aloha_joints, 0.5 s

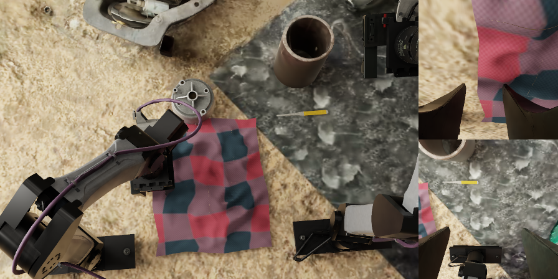R joints -11 86 111 -88 -4 -9, 273 -325 316, 47 -2 -88, -1 -100 1, 87. L joints -43 88 44 -46 -1 -44, 131 125 18, 1 1 -100, 2 -100 -1, 44. Camera -48 16 1095, 26 -2 -97, -8 -100 0
[-0.749, 1.531, 0.767, -0.810, -0.009, -0.774, 0.51, -0.188, 1.494, 1.940, -1.535, -0.073, -0.164, 1.00]

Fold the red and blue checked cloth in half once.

[-0.749, 1.534, 0.759, -0.808, -0.006, -0.777, 0.00, -0.188, 1.494, 1.940, -1.535, -0.073, -0.164, 1.00]
